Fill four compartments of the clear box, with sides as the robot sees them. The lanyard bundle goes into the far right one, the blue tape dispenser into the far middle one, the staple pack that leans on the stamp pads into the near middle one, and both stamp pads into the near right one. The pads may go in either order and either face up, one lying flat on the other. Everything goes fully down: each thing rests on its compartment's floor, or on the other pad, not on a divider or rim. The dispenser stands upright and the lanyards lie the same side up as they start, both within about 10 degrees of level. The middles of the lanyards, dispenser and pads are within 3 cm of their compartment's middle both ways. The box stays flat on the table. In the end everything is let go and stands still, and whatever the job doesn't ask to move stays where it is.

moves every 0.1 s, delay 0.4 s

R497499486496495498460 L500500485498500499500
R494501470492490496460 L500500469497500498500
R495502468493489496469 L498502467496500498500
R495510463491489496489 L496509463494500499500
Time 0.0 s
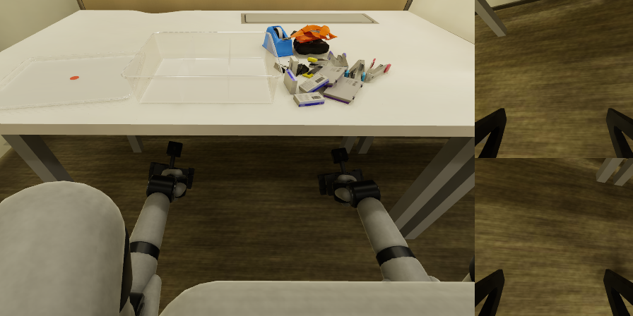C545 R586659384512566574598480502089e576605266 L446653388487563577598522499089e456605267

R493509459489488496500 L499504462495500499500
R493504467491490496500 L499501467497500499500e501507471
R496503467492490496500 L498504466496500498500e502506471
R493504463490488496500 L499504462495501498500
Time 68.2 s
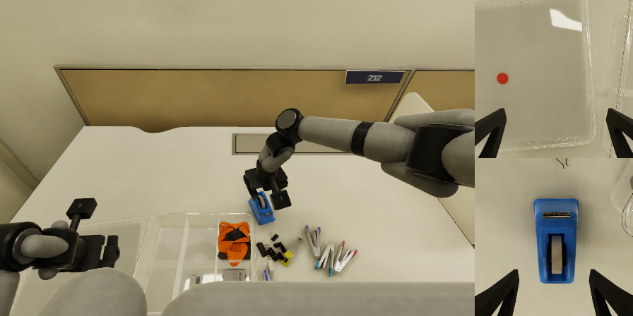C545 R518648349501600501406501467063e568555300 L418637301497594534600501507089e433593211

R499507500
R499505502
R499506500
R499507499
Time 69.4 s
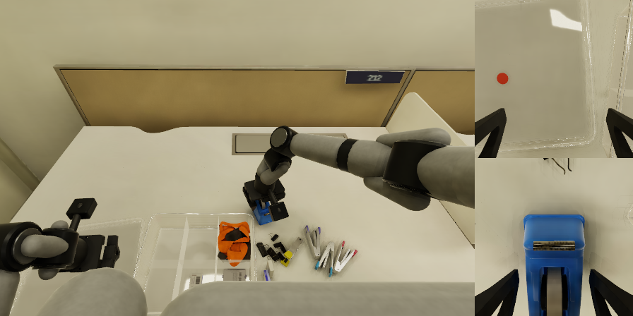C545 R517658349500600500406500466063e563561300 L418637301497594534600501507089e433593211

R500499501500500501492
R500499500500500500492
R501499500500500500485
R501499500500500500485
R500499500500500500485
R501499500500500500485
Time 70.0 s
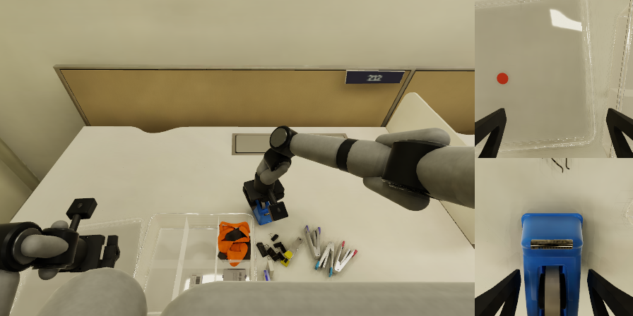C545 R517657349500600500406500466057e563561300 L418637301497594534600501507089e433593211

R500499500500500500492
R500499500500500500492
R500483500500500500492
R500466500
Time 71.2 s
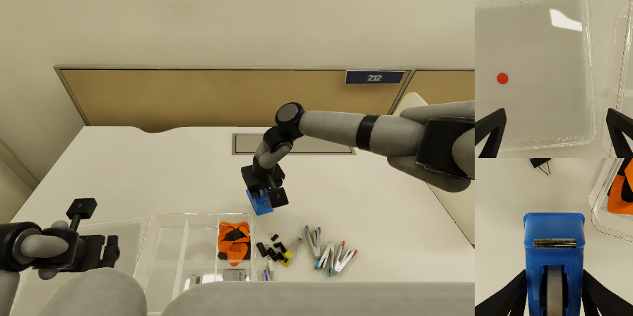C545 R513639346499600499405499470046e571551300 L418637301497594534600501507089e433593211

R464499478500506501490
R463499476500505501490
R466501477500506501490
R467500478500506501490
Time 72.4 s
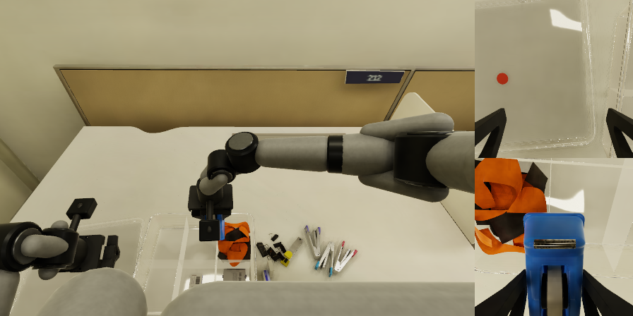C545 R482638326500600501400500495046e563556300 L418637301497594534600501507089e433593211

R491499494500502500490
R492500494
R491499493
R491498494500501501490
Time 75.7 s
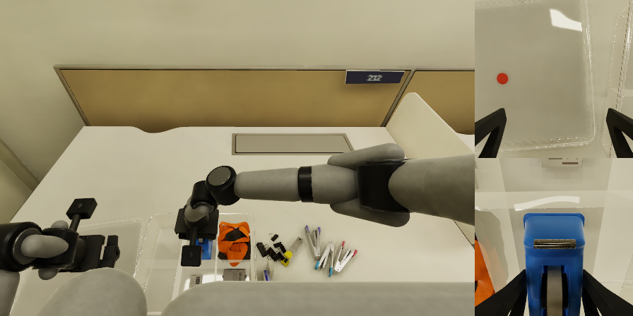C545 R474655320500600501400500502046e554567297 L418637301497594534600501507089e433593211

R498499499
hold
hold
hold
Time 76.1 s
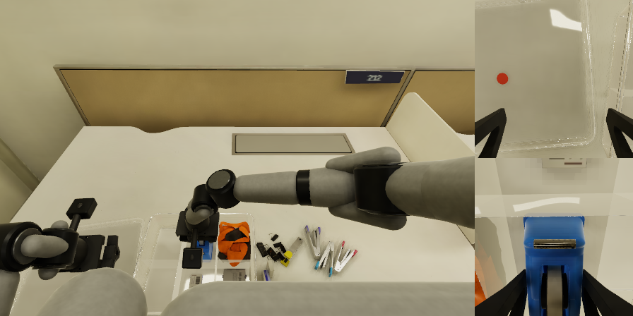C545 R474657320500600501400500502046e553567297 L418637301497594534600501507089e433593211

hold
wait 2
R500500500500499500514
R500499500500499500511
R500499500500500500508
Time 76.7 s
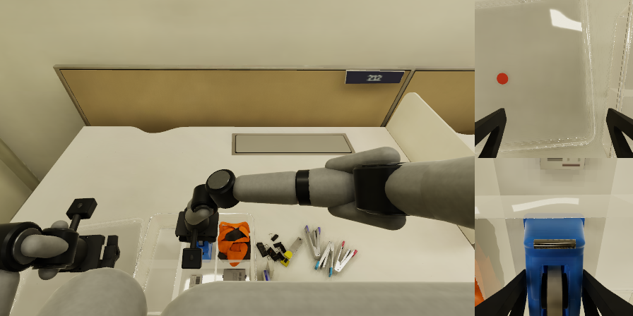C545 R474657320500600500400500501046e553568297 L418637301497594534600501507089e433593211

hold
R502500501
R502500501
R501483500
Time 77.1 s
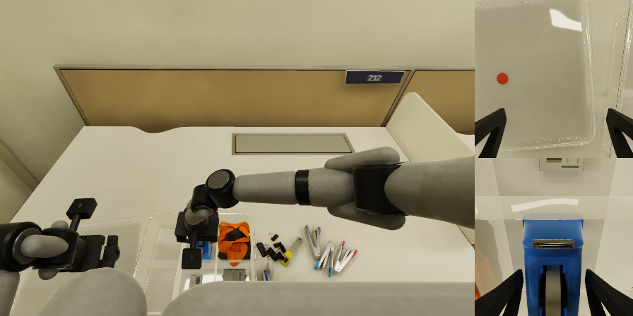C545 R473657319500600500400500500055e553567297 L418637301497594534600501507089e433593211

R501467500
R501457500
R504457504
R506460492
R504462482
R503465471
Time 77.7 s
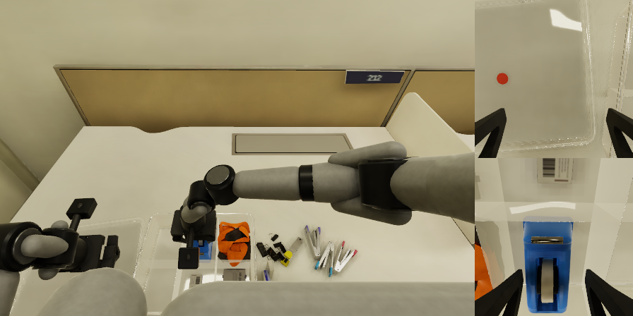C545 R472649317498600499400498499055e555565298 L418637301497594534600501507089e433593211

R505469466
R506483479
R505494495e501489502
R506502504e500492501
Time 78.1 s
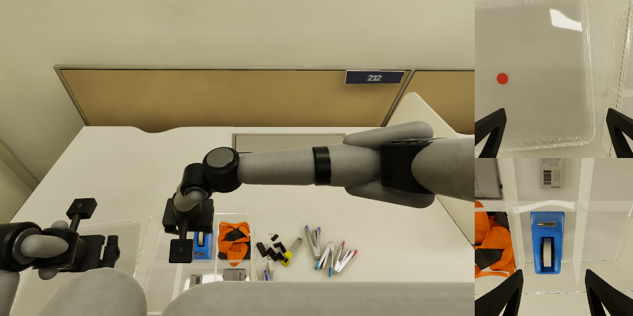C545 R472633312498600500400498499055e560558300 L418637301497594534600501507089e433593211

R504501503
R501500502
R501500502
hold
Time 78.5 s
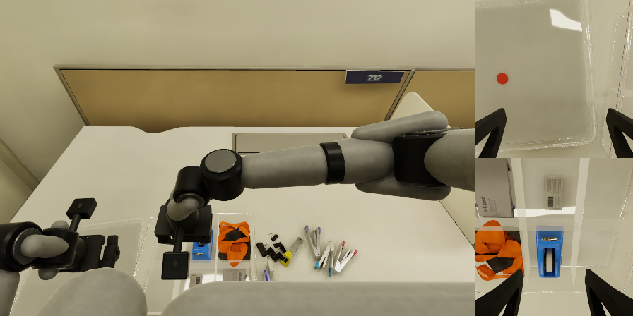C545 R473627304499600500400499499055e563555300 L418637301497594534600501507089e433593211

hold
hold
hold
hold
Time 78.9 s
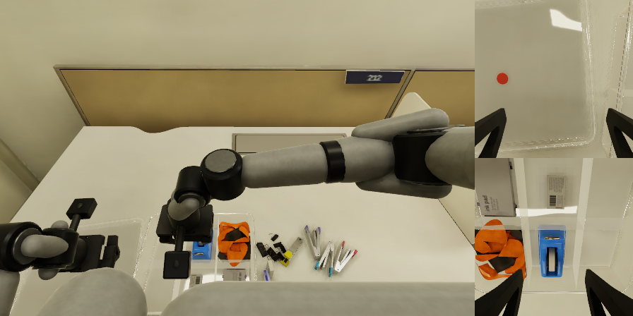C545 R473627305499600500400499499055e563554300 L418637301497594534600501507089e433593211

hold
hold
hold
hold
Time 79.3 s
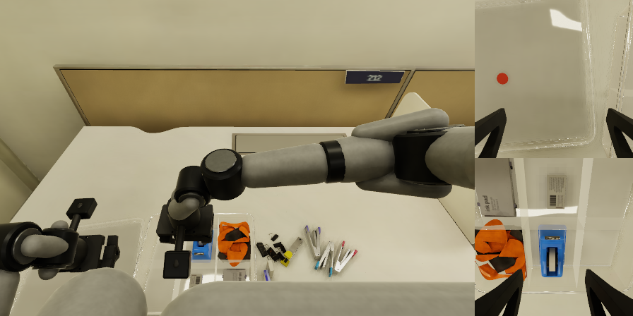C545 R473627305499600500400499499055e563554300 L418637301497594534600501507089e433593211

hold
hold
hold
hold
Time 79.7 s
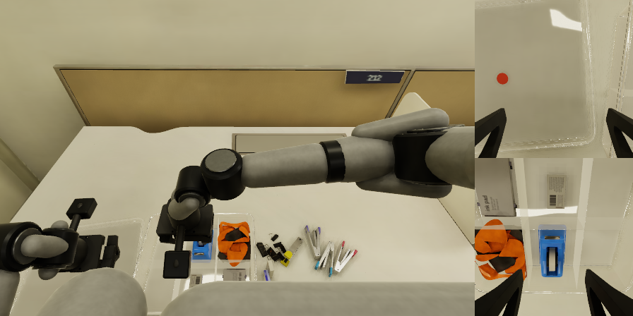C545 R473627305499600500400499499055e563554300 L418637301497594534600501507089e433593211

done
